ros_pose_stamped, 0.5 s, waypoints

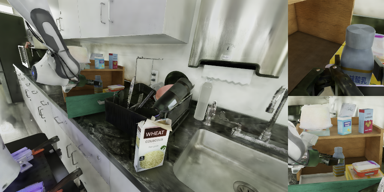R 513 253 146, 95 15 -27, 17 -98 7, 51. Camera 91 -488 352, 75 58 -32, 63 -77 9
pose: {position: {x: 0.5127, y: 0.2529, z: 0.1462}, orientation: {x: -0.793, y: -0.091, z: -0.602, w: 0.023}}
gripper: {position: 0.0512}

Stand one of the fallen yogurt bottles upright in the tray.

pose: {position: {x: 0.5313, y: 0.2877, z: 0.0968}, orientation: {x: -0.770, y: -0.093, z: -0.627, w: 0.074}}
gripper: {position: 0.0121}
